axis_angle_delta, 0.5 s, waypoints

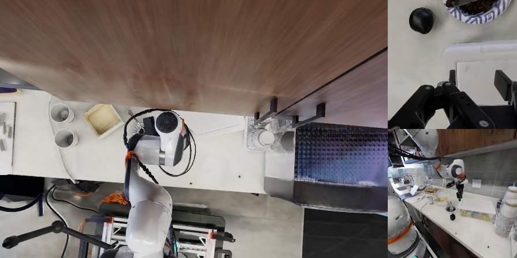R 478 -10 199, -1 -2 -100, 95 31 -1, 50. Camera 350 -92 1560, 11 1 -99, 13 -99 1

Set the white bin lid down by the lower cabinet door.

position: -0.7 -8.0 0.0; rotation: 0.31 -0.09 0.95 3.6; gripper: 5.0
